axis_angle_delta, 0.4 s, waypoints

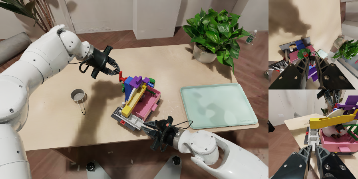R 337 -43 120, 50 70 -50, 81 -59 -1, 8. L 571 70 201, 5 -66 -75, 70 -51 50, 13. Camera 83 16 816, 53 -2 -85, -5 -100 0

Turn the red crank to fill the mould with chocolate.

right position: 0.0 0.0 0.0; rotation: -0.14 -0.22 -0.96 0.7; gripper: 0.0
left position: 0.9 -0.7 -0.6; rotation: -0.73 -0.30 -0.61 0.5; gripper: 0.0
